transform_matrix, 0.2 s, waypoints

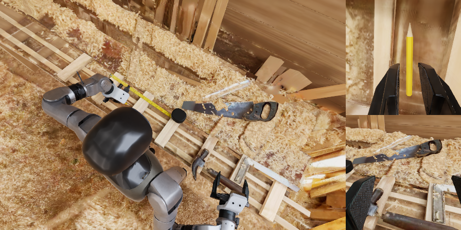R 163 -282 208, 89 36 -29, 36 -93 -4, 82. L 154 276 24, 9 -23 -97, -98 -18 -5, 19. Camera 41 -133 952, 22 18 -96, 63 -77 0
right matrix: 0.288 0.361 0.887 0.163 0.069 -0.932 0.357 -0.282 0.955 -0.042 -0.294 0.208; gripper: 0.082
left matrix: 0.165 -0.982 0.093 0.154 -0.957 -0.182 -0.227 0.276 0.240 -0.052 -0.969 0.024; gripper: 0.019

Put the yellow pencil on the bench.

right matrix: 0.288 0.362 0.887 0.163 0.069 -0.931 0.358 -0.282 0.955 -0.042 -0.293 0.209
left matrix: 0.164 -0.982 0.098 0.153 -0.956 -0.183 -0.231 0.274 0.244 -0.056 -0.968 0.017; gripper: 0.018
